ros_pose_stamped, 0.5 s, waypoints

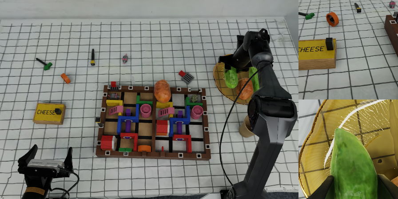R 485 -367 79, 16 -3 -99, -19 -98 0, 38. L 172 281 132, 93 -8 -37, -11 -99 -5, 102. Camera 0 -2 866, 42 -3 -91, -4 -100 2
right_pose: {position: {x: 0.4852, y: -0.3667, z: 0.0789}, orientation: {x: 0.992, y: -0.093, z: 0.079, w: 0.009}}
right_gripper: {position: 0.0376}
left_pose: {position: {x: 0.1717, y: 0.2812, z: 0.1322}, orientation: {x: 0.825, y: -0.059, z: 0.563, w: 0.009}}
left_gripper: {position: 0.1016}

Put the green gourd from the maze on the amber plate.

right_pose: {position: {x: 0.4899, y: -0.3634, z: 0.0738}, orientation: {x: 0.993, y: -0.087, z: 0.076, w: -0.001}}
right_gripper: {position: 0.0000}
